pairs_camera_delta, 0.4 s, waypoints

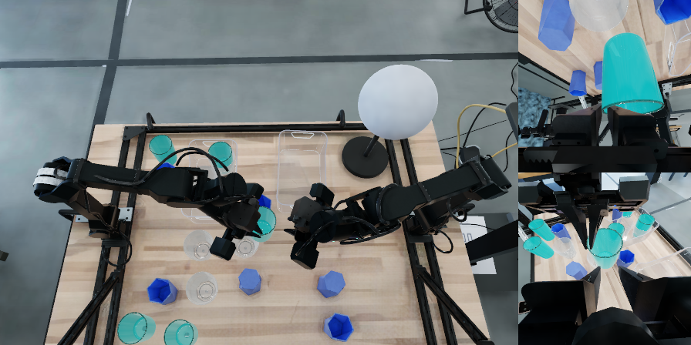R 74 125 786, -66 13 74, 33 -83 45, 26. L -4 148 804, 66 55 52, 42 -84 35, 6. Camera 1018, -1 -43 -90

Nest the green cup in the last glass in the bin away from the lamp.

R: position x=+71 y=+103 z=-2 rotation rx=+2.5 ry=-11.6 rz=-25.4 grip=+1 | L: position x=-75 y=-76 z=+27 rotation rx=-0.1 ry=-3.7 rz=-7.8 grip=-6
